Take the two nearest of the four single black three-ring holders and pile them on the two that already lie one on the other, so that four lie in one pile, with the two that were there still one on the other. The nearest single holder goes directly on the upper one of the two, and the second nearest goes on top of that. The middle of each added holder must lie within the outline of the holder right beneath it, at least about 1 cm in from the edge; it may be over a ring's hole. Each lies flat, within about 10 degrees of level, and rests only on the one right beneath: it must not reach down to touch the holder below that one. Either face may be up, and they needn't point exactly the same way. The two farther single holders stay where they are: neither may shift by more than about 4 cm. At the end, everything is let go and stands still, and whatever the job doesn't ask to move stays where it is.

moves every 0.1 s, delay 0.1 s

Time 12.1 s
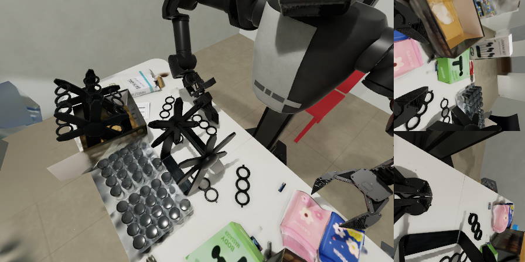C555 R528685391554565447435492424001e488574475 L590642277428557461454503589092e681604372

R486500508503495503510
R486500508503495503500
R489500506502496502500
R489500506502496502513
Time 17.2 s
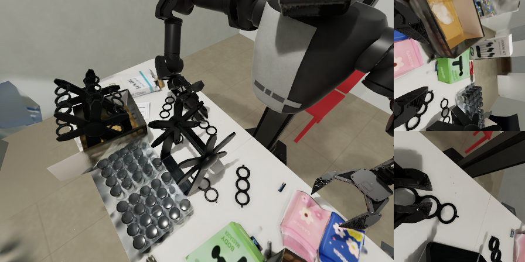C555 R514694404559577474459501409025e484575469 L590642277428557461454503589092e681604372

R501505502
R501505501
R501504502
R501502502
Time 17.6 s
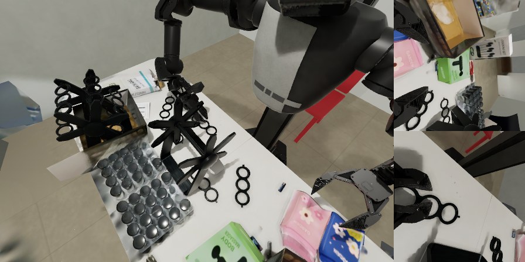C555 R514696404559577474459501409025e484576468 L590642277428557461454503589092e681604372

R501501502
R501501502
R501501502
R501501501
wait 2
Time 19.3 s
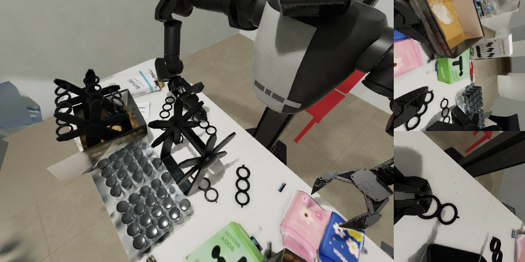C555 R514696405559576474459501409004e484576468 L590642277428557461454503589092e681604372

R500485499
R501484495
R502484494499504501497
R505483494499507502497
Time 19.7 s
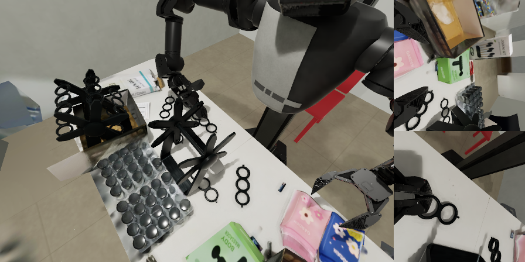C555 R514692406558577474458502409004e486574471 L590642277428557461454503589092e681604372

R507482494499507502498
R505488493499504501498
R502493494
R500496496
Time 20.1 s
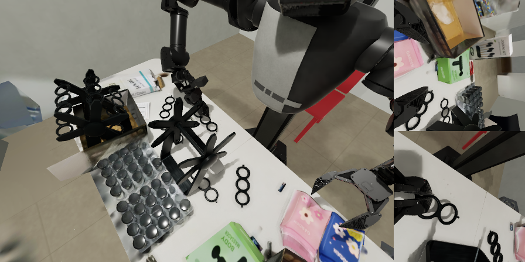C555 R516688405554579470451501413004e490571478 L590642277428557461454503589092e681604372

R500497496
R500497496
R500497496
R500498497
R500499498
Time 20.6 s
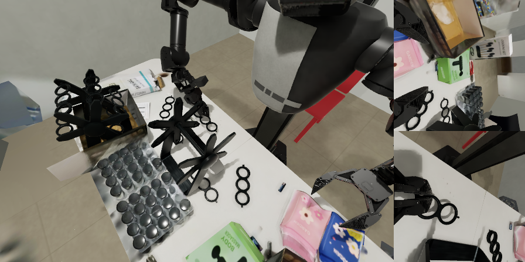C555 R516688405554578470451501413004e490571478 L590642277428557461454503589092e681604372

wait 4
R504500495499501500498e499501499
R516499483497504499498e498503498
R532497468494507498498e497506496
R547494459492510497498e497509494
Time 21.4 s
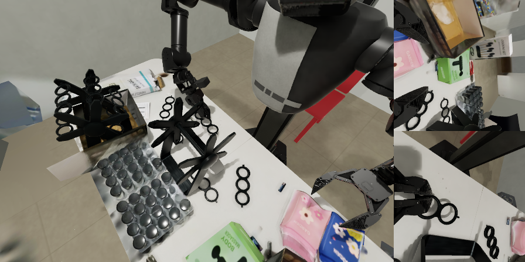C555 R519687399552577464446497416004e490571477 L590642277428557461454503589092e681604372

R554490457492511496498e497512494
R556485460492512495498e499514495
R550482466493512495498e501514497
R541483476495509496498e502512498
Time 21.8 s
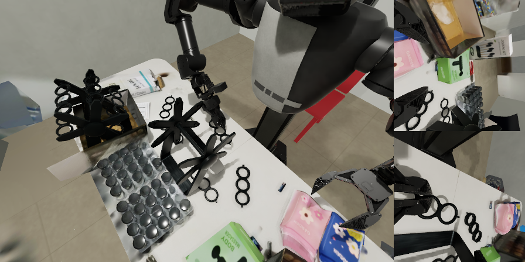C555 R537683381547570446432490427004e488575475 L590642277428557461454503589092e681604372

R526488486497505497498e501508499
R512494496e501503500
R502500501
hold
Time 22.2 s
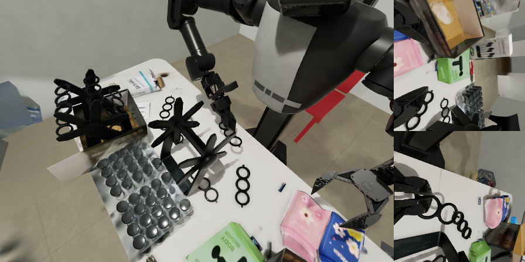C555 R546679375546566440427489432004e489579474 L590642277428557461454503589092e681604372

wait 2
R501502495500502500498e499504497
R503504478498506499498e496516488
R509505457495510497498e493532476
R515507441494513495498e495545465
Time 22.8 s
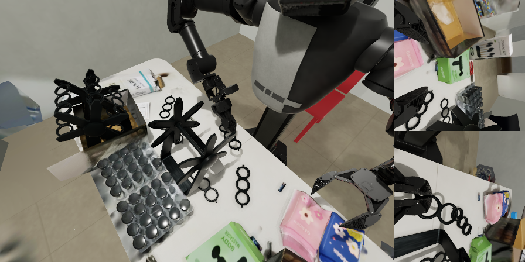C555 R546680369542564436423488438004e488583470 L590642277428557461454503589092e681604372

R521507433494516494498e501554458
R525504431495518493498e509556456
R529501436497518493498e517554456
R529498445498516493498e521547461
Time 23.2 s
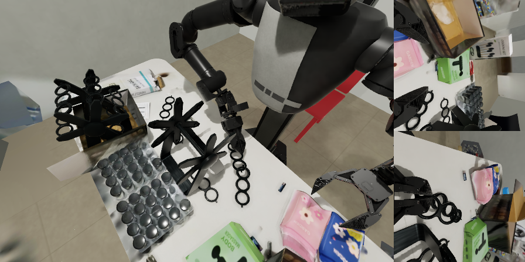C555 R553682342529557423409491460004e489603455 L590642277428557461454503589092e681604372

R526496459499512494498e521535470
R516499476500507496498e514521482
R507499491500503498498e506508493
hold
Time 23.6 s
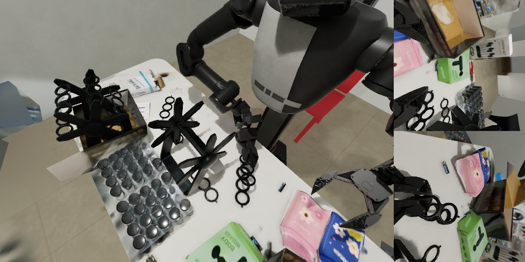C555 R562681328521554418403497474004e496616443 L590642277428557461454503589092e681604372

hold
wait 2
R499502495503502500498
R498504489507504501498
R497500483507504501498
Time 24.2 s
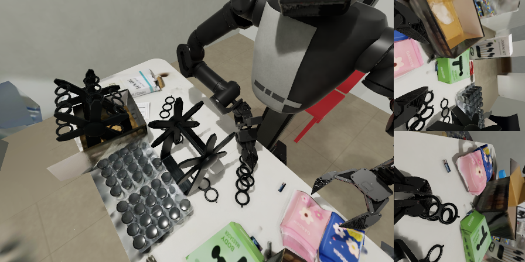C555 R561683327518558420403498477004e496617442 L590642277428557461454503589092e681604372

R497498482506504500498
R496499487504504500498
R496500488504504501498
R496503487507504501498
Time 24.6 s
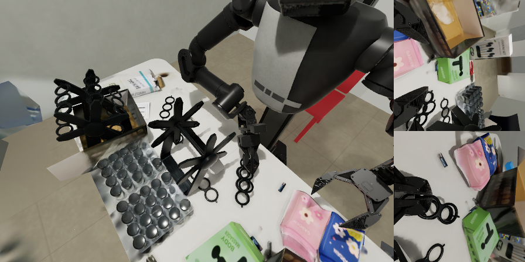C555 R561684322513565425402500482004e498620434 L590642277428557461454503589092e681604372

R496501483507505501498
R494501482506506501498
R496501488504503500498
R497504490504503500498
